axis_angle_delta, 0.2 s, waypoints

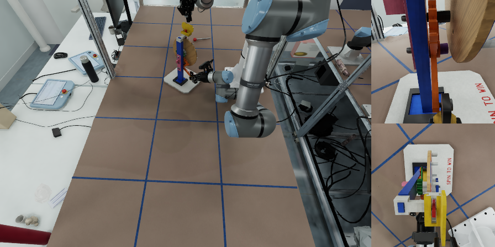R 407 -22 443, -21 17 -96, -60 -80 -1, 17. L 373 68 80, 69 -53 -50, -62 -78 -3, 28. Camera 383 1114 1006, 2 -57 -82, -100 -4 0

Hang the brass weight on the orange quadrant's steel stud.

right position: 0.0 0.0 0.0; gripper: 1.7
left position: 0.6 -0.4 0.0; rotation: 0.83 -0.55 -0.03 0.1; gripper: 0.0
